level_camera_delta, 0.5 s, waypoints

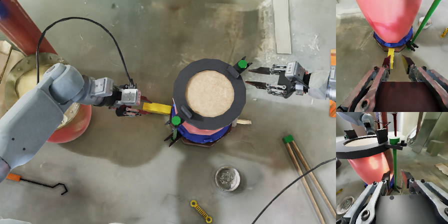R 233 1026 346, -88 39 25, 27 0 96, 34. L -58 1127 282, 68 73 -2, -6 3 -100, 31. Camera 1247, 0 97 23, 100 0 0

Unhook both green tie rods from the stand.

L541400414499476434499
